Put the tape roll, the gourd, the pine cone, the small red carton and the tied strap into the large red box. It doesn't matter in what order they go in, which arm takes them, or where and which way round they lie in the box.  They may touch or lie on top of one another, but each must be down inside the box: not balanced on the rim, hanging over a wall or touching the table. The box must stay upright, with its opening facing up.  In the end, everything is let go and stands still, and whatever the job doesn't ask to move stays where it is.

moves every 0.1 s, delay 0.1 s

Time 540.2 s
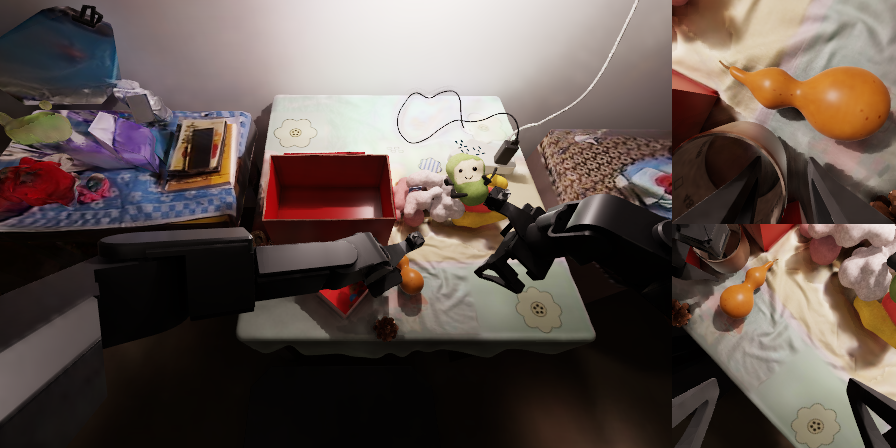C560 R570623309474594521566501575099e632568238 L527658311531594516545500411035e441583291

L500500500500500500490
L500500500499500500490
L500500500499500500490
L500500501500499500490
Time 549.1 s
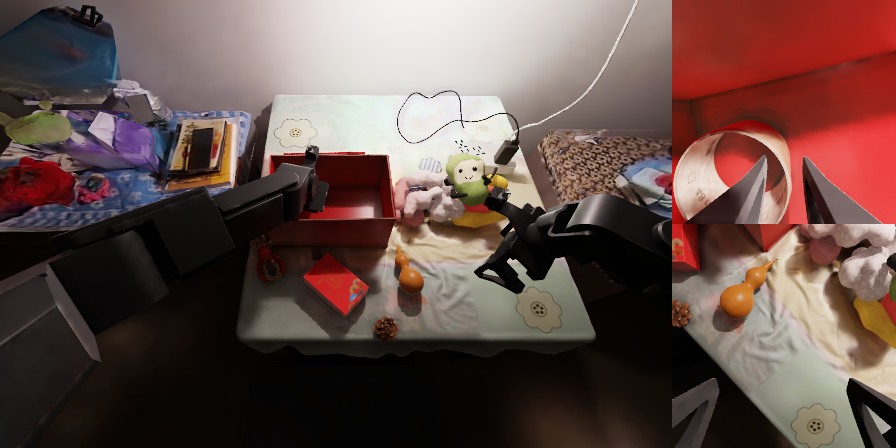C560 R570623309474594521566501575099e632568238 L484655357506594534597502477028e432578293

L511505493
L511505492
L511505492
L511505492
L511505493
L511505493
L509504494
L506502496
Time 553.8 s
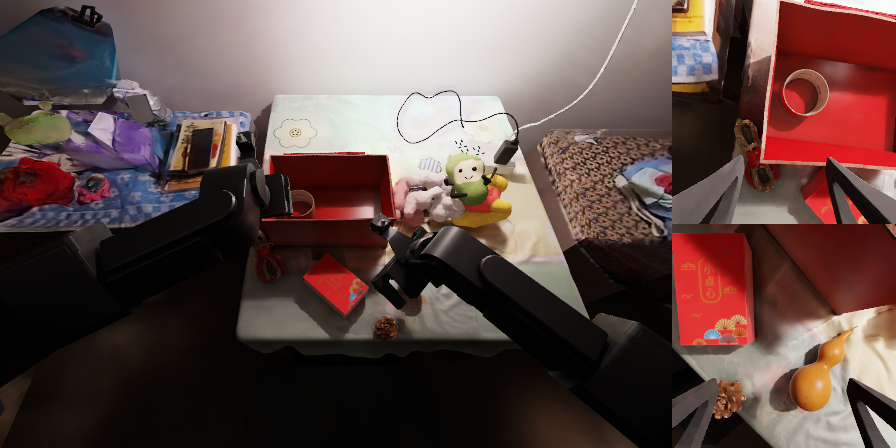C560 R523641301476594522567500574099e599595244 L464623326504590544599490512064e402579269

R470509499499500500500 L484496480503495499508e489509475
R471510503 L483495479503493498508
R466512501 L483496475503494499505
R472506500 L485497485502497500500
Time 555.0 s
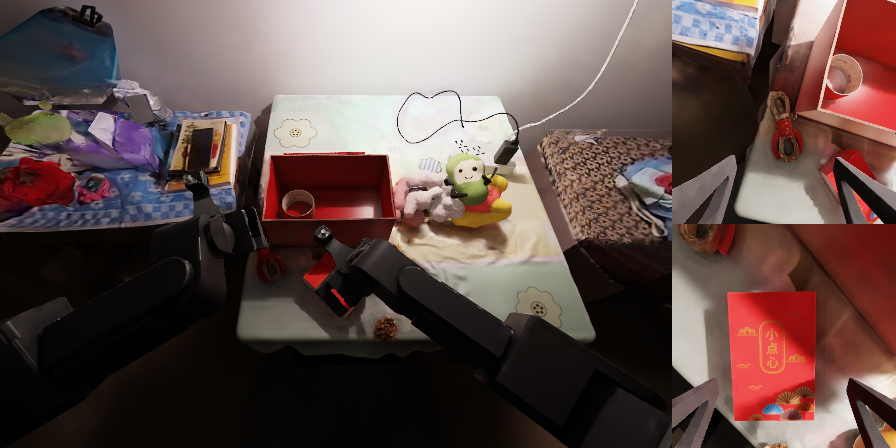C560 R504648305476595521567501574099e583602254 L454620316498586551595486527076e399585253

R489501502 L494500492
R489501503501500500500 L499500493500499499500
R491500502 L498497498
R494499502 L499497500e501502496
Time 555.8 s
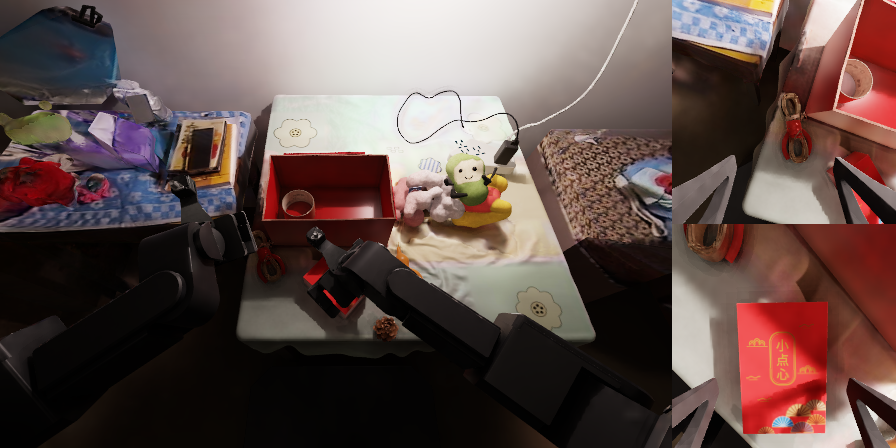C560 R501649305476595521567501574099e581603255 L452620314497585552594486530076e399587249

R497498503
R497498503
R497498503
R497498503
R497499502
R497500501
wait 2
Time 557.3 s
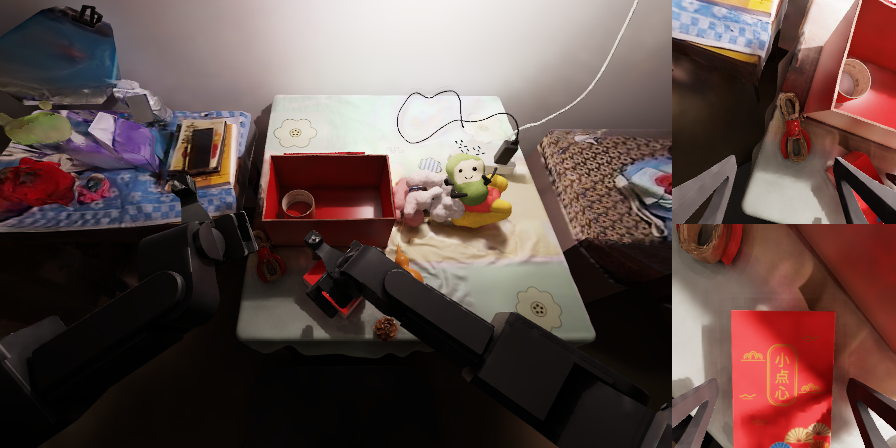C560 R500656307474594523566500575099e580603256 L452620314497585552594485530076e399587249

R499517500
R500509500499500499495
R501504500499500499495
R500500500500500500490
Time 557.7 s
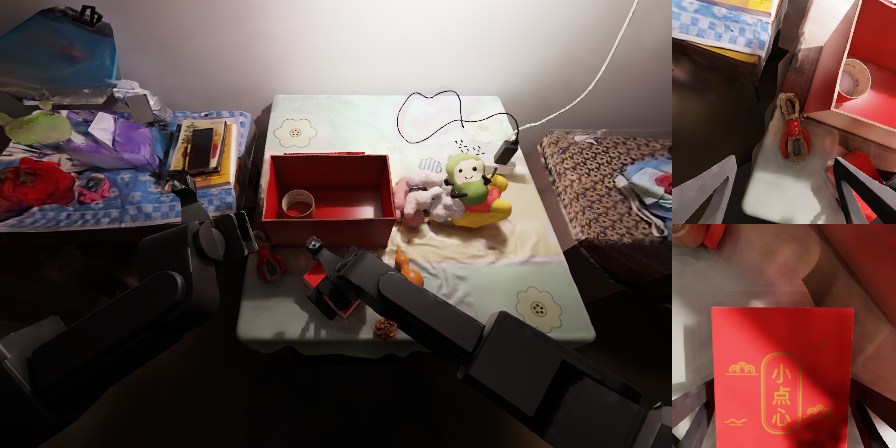C560 R500660307475594522566500575096e578603256 L452620314497585552594485530076e399587249

R500500500500500500490
R500500500500500500490
R500500500500500500490
R500500500500500500490
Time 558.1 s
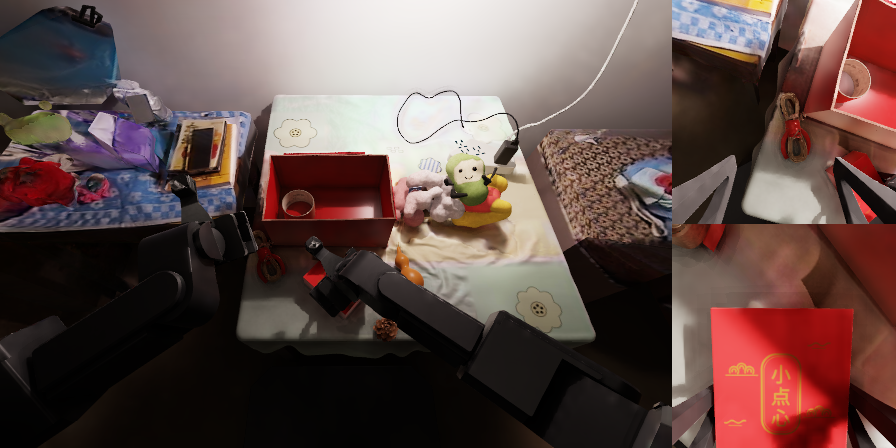C560 R500660307475594522566500575079e578603256 L452620314497585552594485530076e399587249

R500500500500500500490
R500500499500500500490
R500500499500500500490
R500500499500500500490
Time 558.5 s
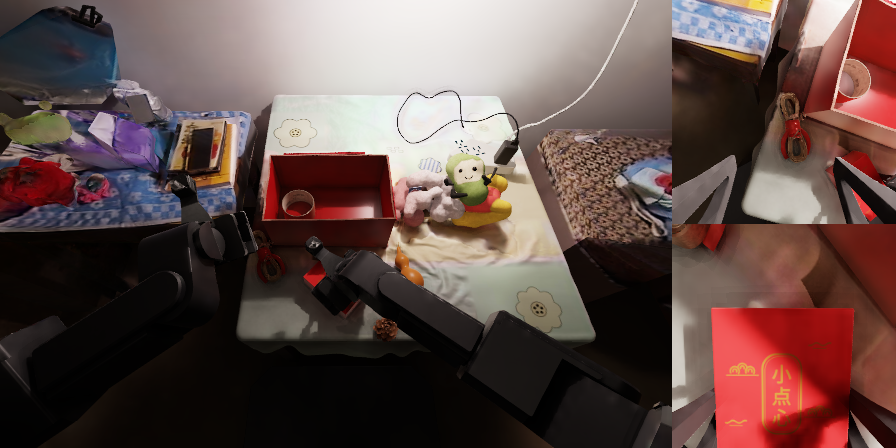C560 R500660307475594522566500575074e578603256 L452620314497585552594485530076e399587249

R500500499500500500495
R499500499500500500495
R500490498500500501495
R499479497501500502505
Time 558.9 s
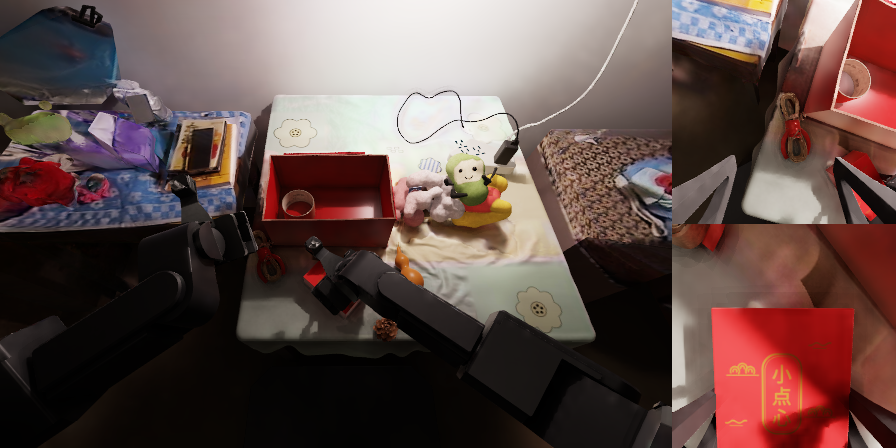C560 R500660307475594522566500575074e578603256 L452620314497585552594485530076e399587249

R499463497502501503500
R501454495503501504500
R503447497504501505500
R503445496504502505500
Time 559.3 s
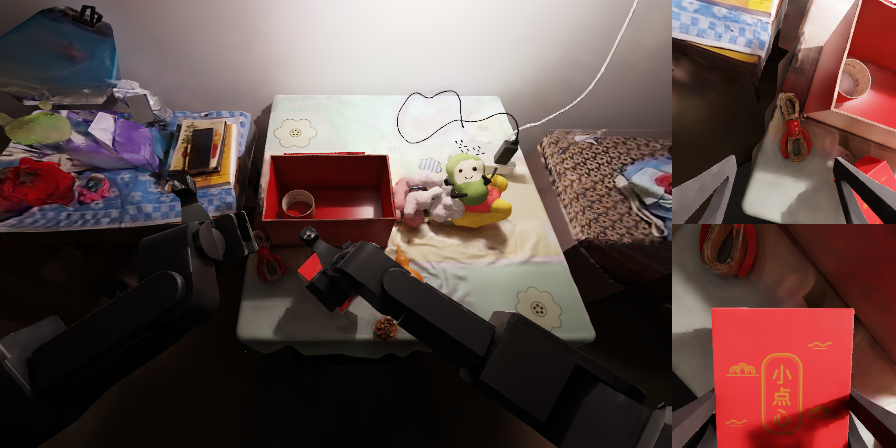C560 R499643306473593524566500575074e580602256 L452620314497585552594485530076e399587249

R501443496504502505500
R501443497504501506500
R504449513506501506500
R508455528506502506500
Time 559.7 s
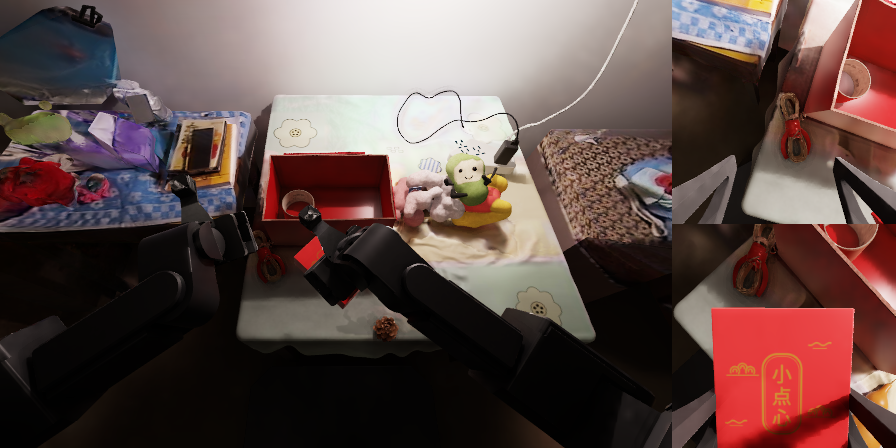C560 R498623305467590528567501574074e582601257 L452620314497585552594485530076e399587249

R511470538505503504500
R510484535504503503500e512485524
R509498524502501501500e513487519
R512503520501501499500
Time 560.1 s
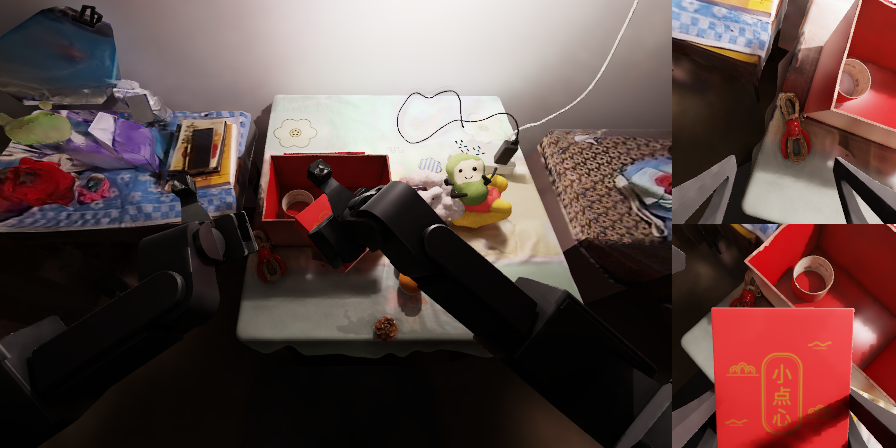C560 R500614318463586535569500572074e583598264 L452620314497585552594485530076e399587249

R508503512
R506501511500501500500
R506499512e509490512
R506499513e510489513
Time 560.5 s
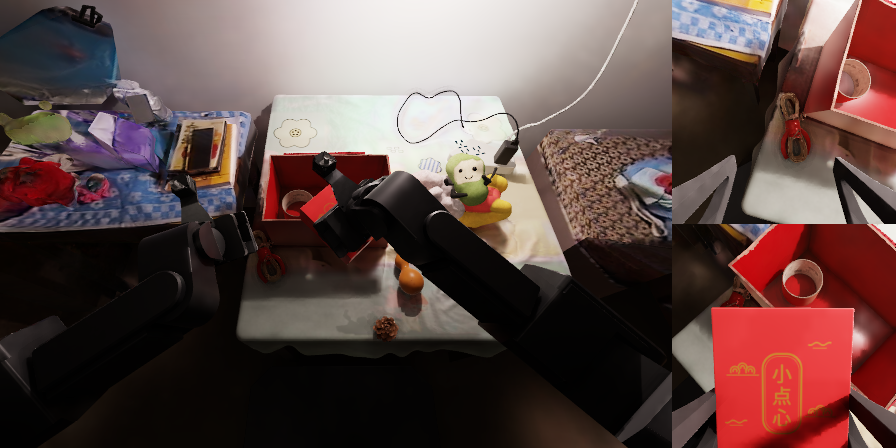C560 R501615321462586535569501572074e585596267 L452620314497585552594485530076e399587249

R508501511501500499500
R505503507
R506503507
R506502508500501500500e508492508
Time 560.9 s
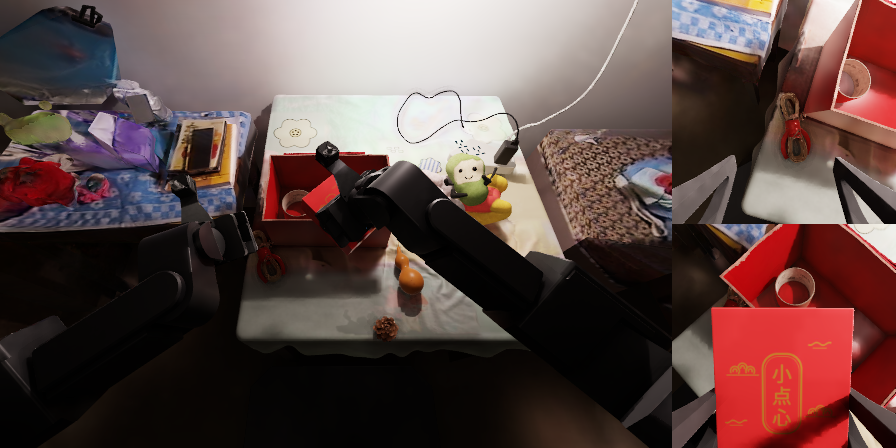C560 R501614324462585536569501572074e586593271 L452620314497585552594485530076e399587249

R506501507e508492508
R507502503
R504503500
R503503499
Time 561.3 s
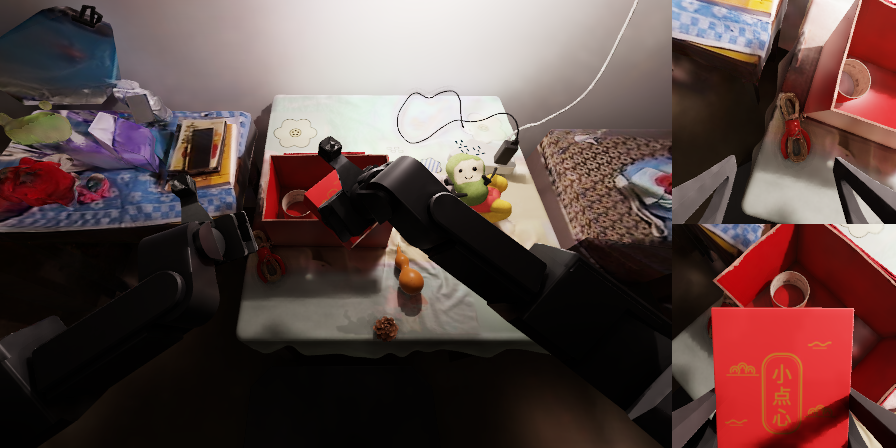C560 R502614326462585537570500572074e588592272 L452620314497585552594485530076e399587249

R503503499
R503503499
R503502500
R502502500
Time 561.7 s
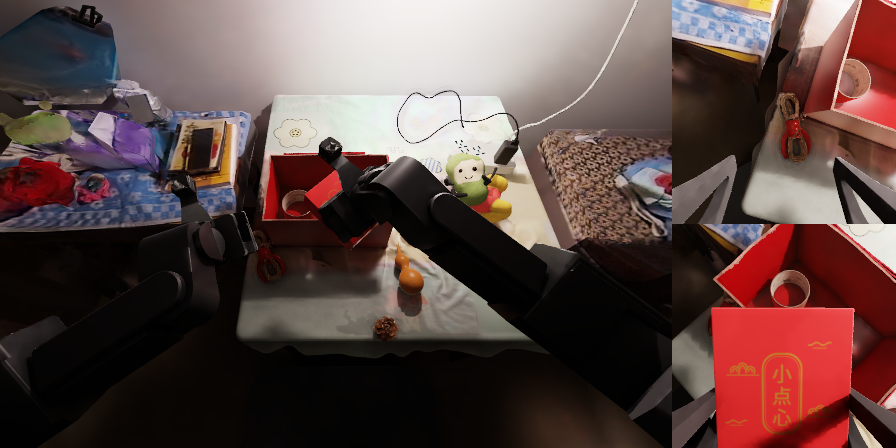C560 R502614326462585537570500572074e588592272 L452620314497585552594485530076e399587249

hold
hold
R502501507500504499500
R503501515499508499500
R502500526499513499500
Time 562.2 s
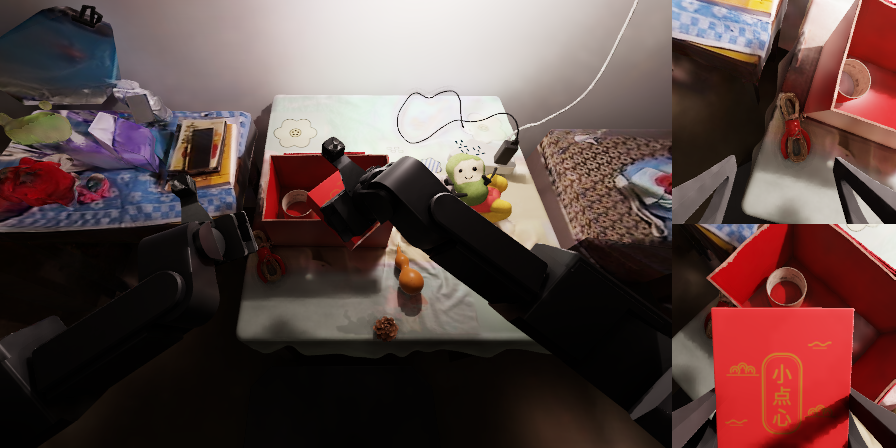C560 R505616328466586537574500568074e587592273 L452620314497585552594485530076e399587249

R499496533500516499500
R498495538499517500500e477495521
R500497539499518500500e478492523
R503504540498518498500
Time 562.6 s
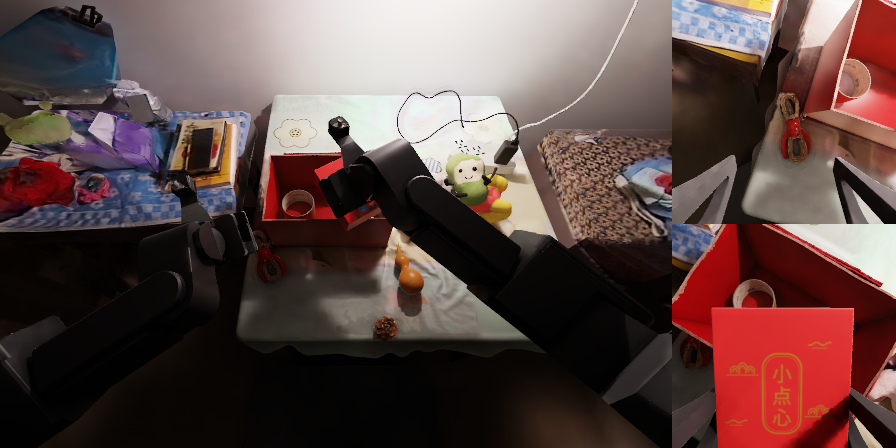C560 R506615342477587543588500547074e580591278 L452620314497585552594485530076e399587249

R500511536497518498500
R498510521497511499500
R500517516497507500500
R502525516497508500500
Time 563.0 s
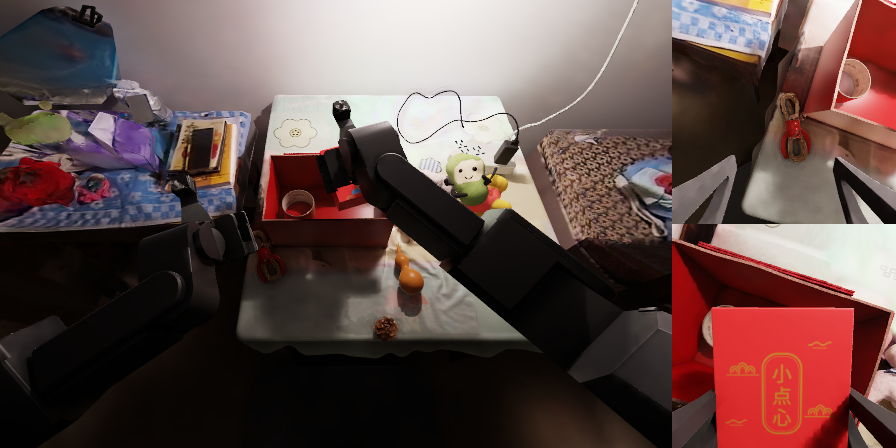C560 R506619350485589543594500533074e572589283 L452620314497585552594485530076e399587249

R504533516495509498500
R497534509495505499500
R496534504496502500500
R500537502496501500500
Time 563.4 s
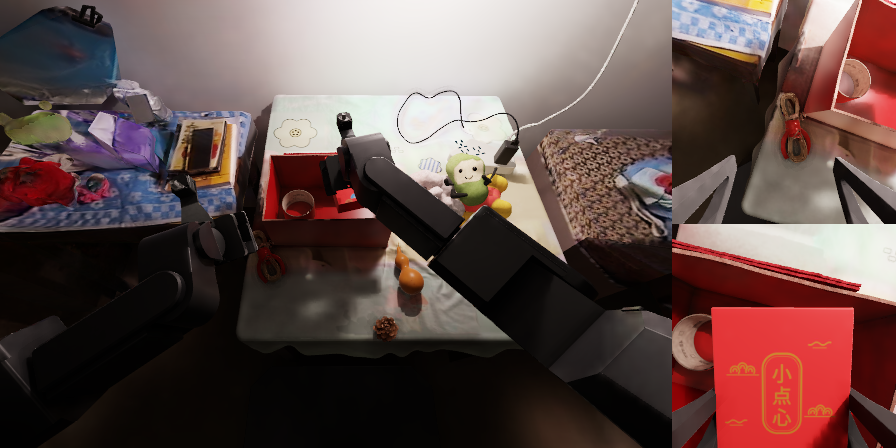C560 R507631355490591541597499525074e568590283 L452620314497585552594485530076e399587249

R500526498496501500500
R499526497496501499500
R496529498497500500500
R496535495495501500500
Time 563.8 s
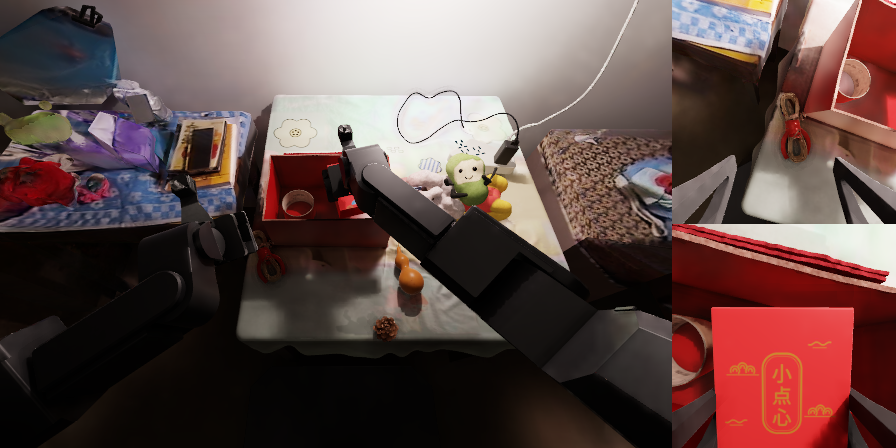C560 R508641357492592539597498525074e566590284 L452620314497585552594485530076e399587249

R498524495496501500500
R498520495497501500500
R496518496497501501500
R495519494496500501500
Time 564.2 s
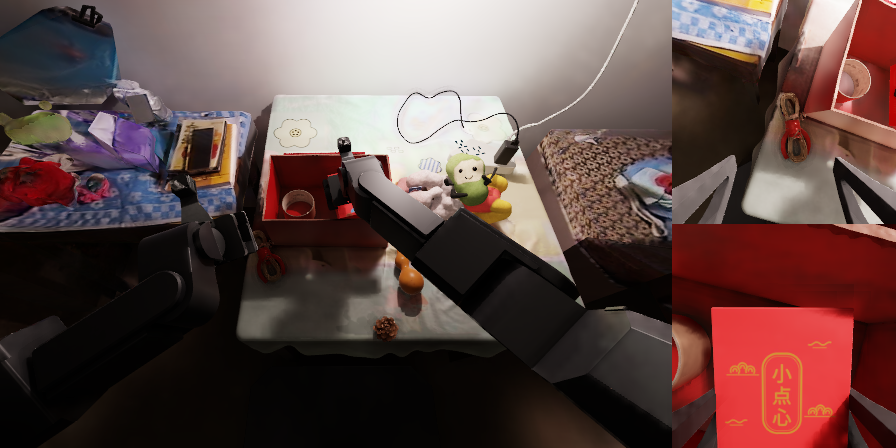C560 R508650357493593536597498524074e563591284 L452620314497585552594485530076e399587249

R496516496
R497512497
R496510497
R495508497e496498504
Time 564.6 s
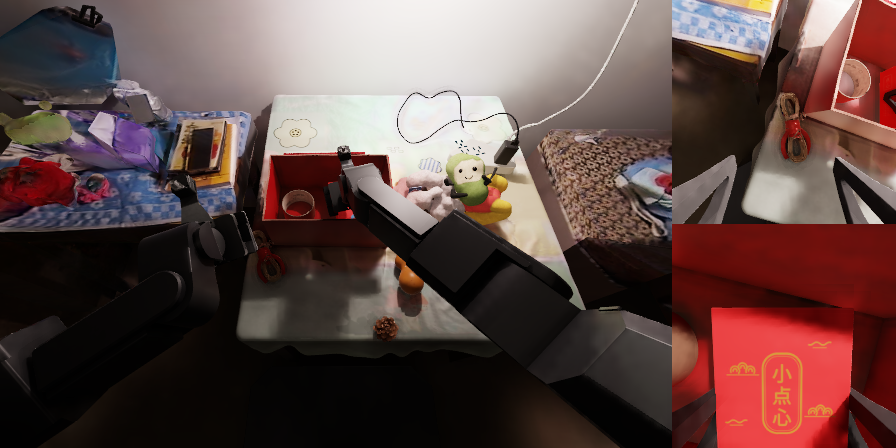C560 R509655356493593535597498525074e561591284 L452620314497585552594485530076e399587249

R495509497498501501500e496497504
R498509497
R498505501
R494500501499499501520
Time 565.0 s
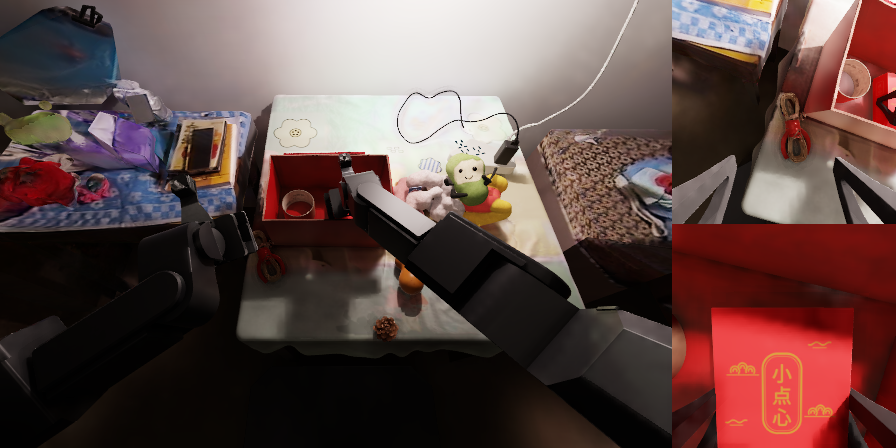C560 R509659355493594533597499523074e561591284 L452620314497585552594485530076e399587249

R493498501499499501520
R494497501500500501514
R494497501
R493497501
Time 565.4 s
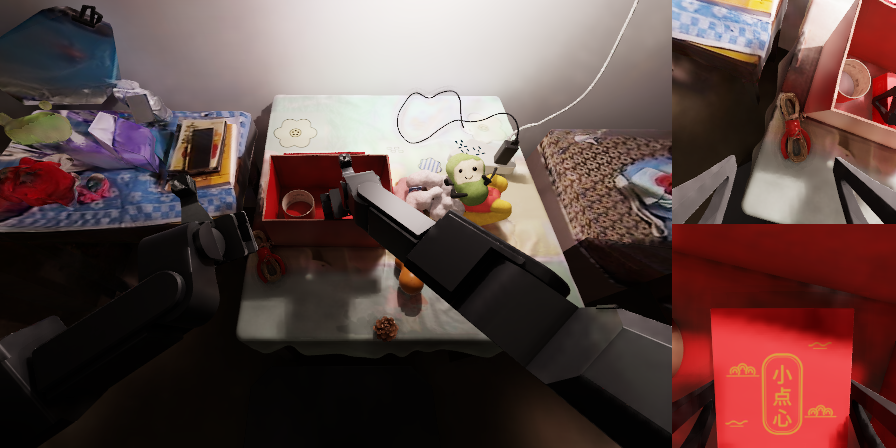C560 R509659355493594532597499524093e561590284 L452620314497585552594485530076e399587249

R493497501
R493497501
R493497501
R494497501
R495498501
R498499501
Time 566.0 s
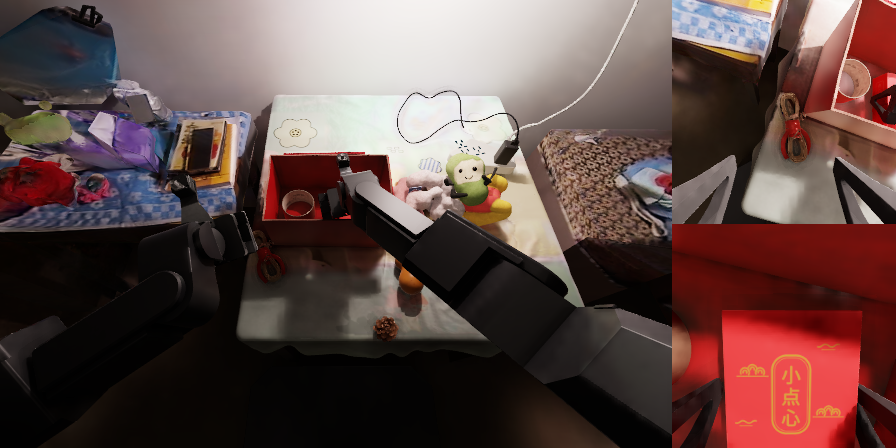C560 R508659355492594532597500524093e560590284 L452620314497585552594485530076e399587249

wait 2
R498488501 L504510500497501499500
R497476503 L507519501494501497500
R495462507 L509528501491500496500
R496457510503499500500 L506532501490499497500
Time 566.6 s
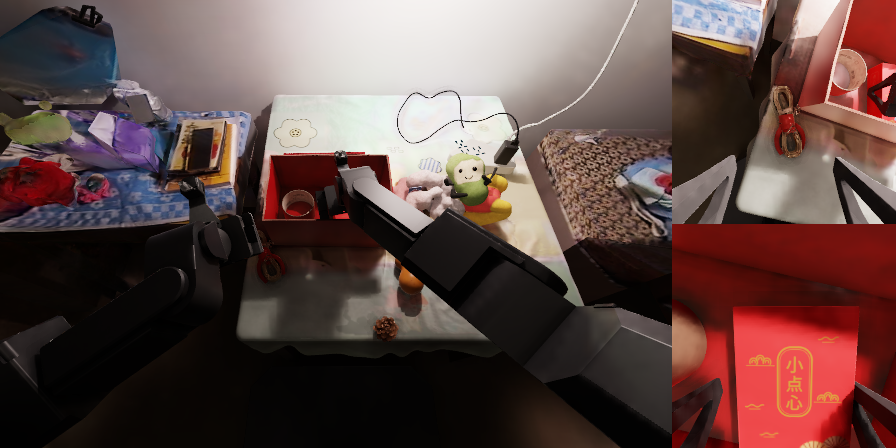C560 R506654354492595529597501523093e560590285 L456623314502588548595483528076e400588248

R500461509504499500500 L505530502490499498500
R500462506503498500500 L504529502491499499500e514511498
R500462503 L504528503491499498500e514510499
R501459505503499499500 L505529502491498498500
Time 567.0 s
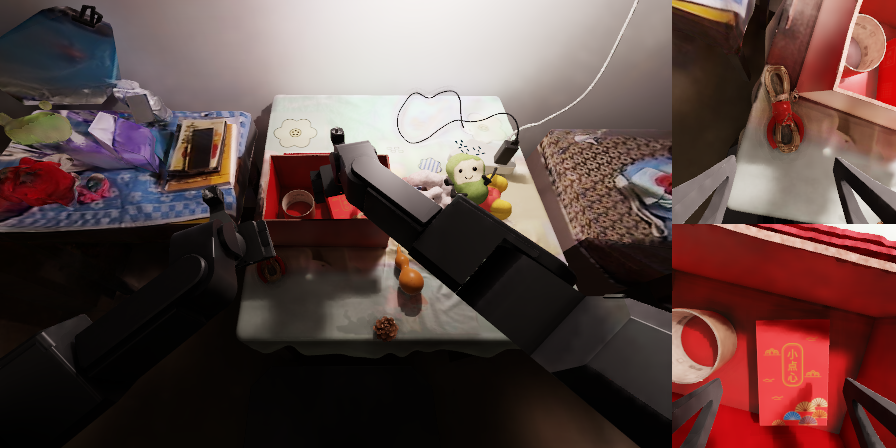C560 R504640355491595529597501524093e562588287 L459633315506593537594482528076e405591248

R501472505504499500500 L500520500494499499500
R504477493504495500500 L500516501495499499500
R510479479502493499500 L501515502494500499500
R512475477504492500500 L504519502493500499500
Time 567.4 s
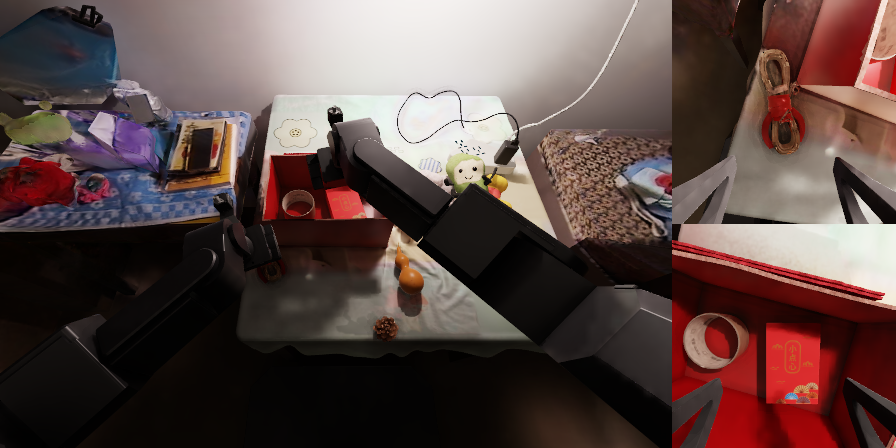C560 R504627355490594532596501528093e566585289 L461641314508595529594482530076e408594248

R510487468503491501495e534502489 L503516503495499499500
R509498460502490501495e535504484 L502511505497499499500
R513503457502488500500 L501508506498500499500
R509504470501493501500 L499504507
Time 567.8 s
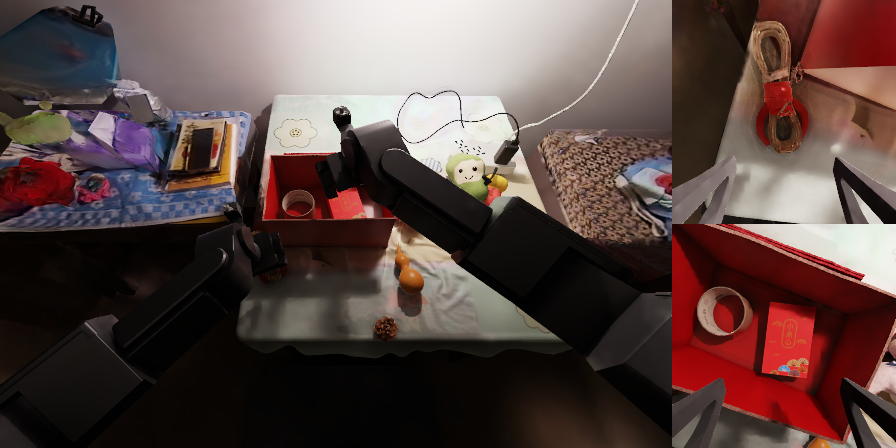C560 R508621345486593535592500539089e578585286 L463647313511597522594483531076e411595248

R508504469501493501495 L498501507
R509502466501491501495e528499486 L498498507
R512504456501489501500e534498482 L498498507
R513505471501493499500 L498498507
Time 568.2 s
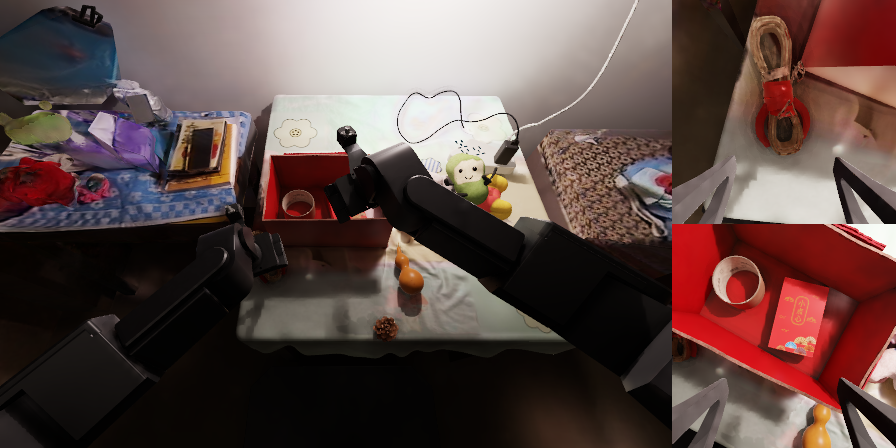C560 R512621333480591535587500550084e588586280 L463648313511597521594483531076e411595248

R509506469500493501500 L499498507
R507507464501491502500 L499498506
R512510454500489501500 L498498506
R513511468499494499500e523496486 L499498506
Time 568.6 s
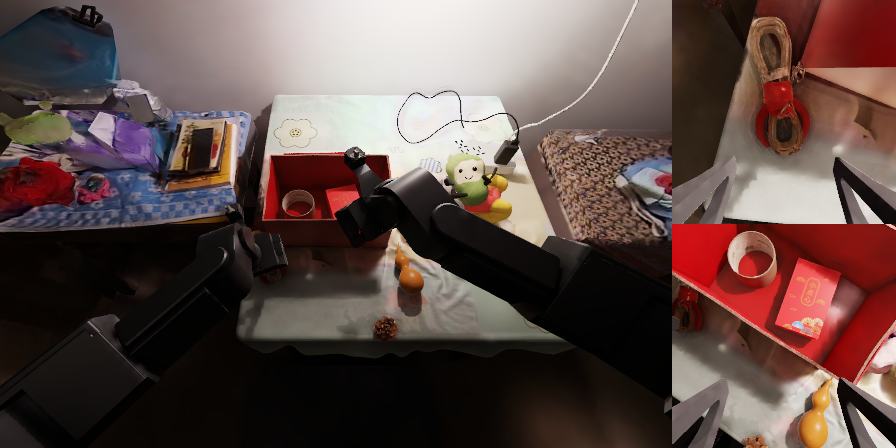C560 R515623322475590535581500559084e596586275 L463648313511597521594483531076e411595248

R509510472500494501500e520496488 L498498506
R508512468501491501500 L499498506
R513514461501490501500 L498498506
R513516468499494499500 L499498506
